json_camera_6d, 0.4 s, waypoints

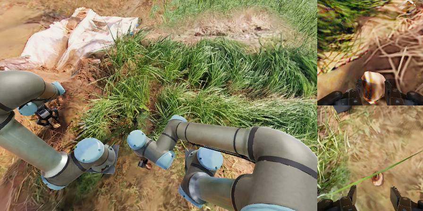R -56 296 889, 10 53 84, -40 80 -45, 58. L -696 121 1059, 13 67 73, -60 64 -47, 36. Camera 1142, 1 -48 -88
{"right": {"position": [-0.056, 0.296, 0.889], "rotation": [0.913, 0.289, -0.288, -0.395, 0.799, -0.454], "gripper": 0.058}, "left": {"position": [-0.696, 0.121, 1.059], "rotation": [0.788, 0.377, -0.487, -0.601, 0.643, -0.474], "gripper": 0.036}}

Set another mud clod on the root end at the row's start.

{"right": {"position": [-0.052, 0.205, 0.808], "rotation": [0.853, 0.404, -0.331, -0.515, 0.752, -0.410], "gripper": 0.058}, "left": {"position": [-0.691, 0.069, 1.012], "rotation": [0.789, 0.380, -0.484, -0.600, 0.644, -0.473], "gripper": 0.000}}
